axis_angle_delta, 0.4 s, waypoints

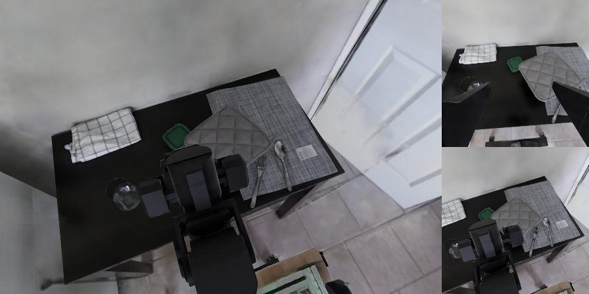R 351 -5 308, 77 0 -64, -2 -100 -1, 86. Camera 150 0 768, 44 -15 -89, -33 -94 0

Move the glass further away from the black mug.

position: 2.9 3.5 -3.1; rotation: -0.04 0.10 0.99 5.4
